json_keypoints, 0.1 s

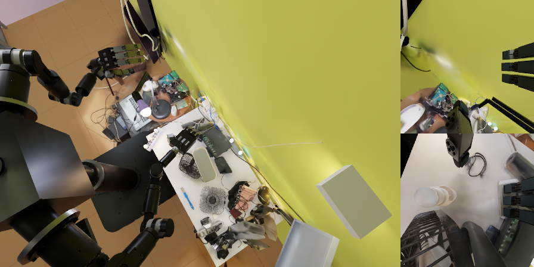R 419 -40 48, -31 -13 -94, -91 31 26, 114, tips -112 -40 144, -161 -172 128, -135 -193 128, -109 -214 123. L 416 444 295, 78 2 -63, 63 -1 78, 114, tips -112 41 144, -161 174 130, -136 197 129, -109 216 121. Camera 393 -329 1278, 13 22 -97, 85 -52 0
{"right": {"points": [456.3, -25.2, 161.2, 479.7, -61.4, 30.7, 357.4, -19.4, 65.9], "thumb": [-111.7, -40.2, 144.3], "index": [-160.5, -172.0, 128.2], "middle": [-134.7, -193.2, 127.9], "ring": [-109.2, -214.1, 122.9]}, "left": {"points": [322.6, 441.3, 371.1, 457.9, 443.3, 347.3, 373.3, 444.2, 243.4], "thumb": [-111.6, 41.3, 144.0], "index": [-160.7, 174.1, 130.0], "middle": [-135.9, 196.6, 129.2], "ring": [-109.4, 215.7, 121.3]}}

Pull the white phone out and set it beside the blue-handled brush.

{"right": {"points": [456.3, -25.6, 156.3, 478.8, -61.6, 25.6, 356.8, -19.5, 61.7], "thumb": [-111.9, -40.2, 144.3], "index": [-160.1, -171.2, 126.2], "middle": [-134.4, -192.5, 125.8], "ring": [-109.1, -213.9, 123.0]}, "left": {"points": [323.5, 440.4, 373.0, 458.9, 442.4, 349.3, 374.3, 443.5, 245.3], "index": [-160.5, 174.0, 130.1], "middle": [-135.3, 195.8, 129.5], "ring": [-108.8, 214.9, 121.7]}}
